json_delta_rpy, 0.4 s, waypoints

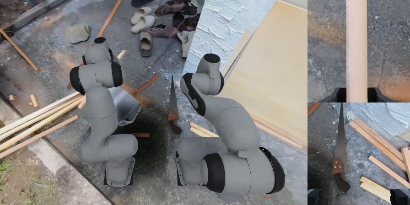R 327 -225 307, 0 -1 -100, 0 -100 1, 78. L 639 347 109, 3 -1 -100, -46 -89 -1, 22. Camera -193 34 1156, 47 -2 -88, 1 -100 2

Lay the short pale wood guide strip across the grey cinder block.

{"left": {"position": {"x": -19.4, "y": 1.1, "z": 28.5}, "rotation": {"roll": 0.5, "pitch": 1.5, "yaw": -1.1}, "grip": 0.00}}
